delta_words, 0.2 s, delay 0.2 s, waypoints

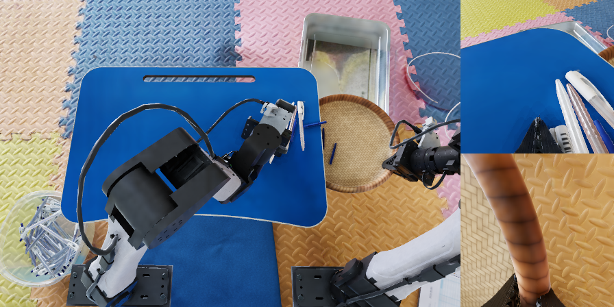R 376 763 214, -34 92 19, 81 39 -44, 11. L 107 710 323, 43 39 81, 88 3 -48, 0. Camera 722, -1 95 31, 100 1 0

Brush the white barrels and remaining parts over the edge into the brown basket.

R down 1 cw 1 close 11 L right 59 down 30 near 22 tipnear 5 cw 1 tipleft 5
